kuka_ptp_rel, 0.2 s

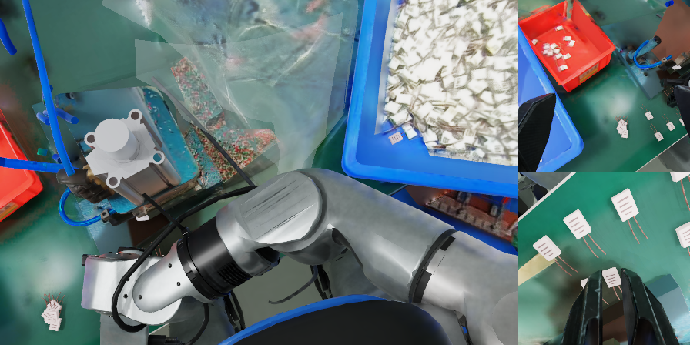R joints -75 21 95 30 -14 34 66, 159 134 14, 7 1 -100, 42 91 4, 11. L joints 23 41 73 -48 -17 74 -81, 161 285 205, 75 -30 -59, -34 -94 4, 82. Camera 103 12 747, 17 -6 -98, -34 -94 0

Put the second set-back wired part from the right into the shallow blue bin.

R: PTP_REL {A1 -2.71, A2 -1.16, A3 -1.93, A4 -4.30, A5 0.13, A6 2.71, A7 2.46}
R: GRIP(0.0)
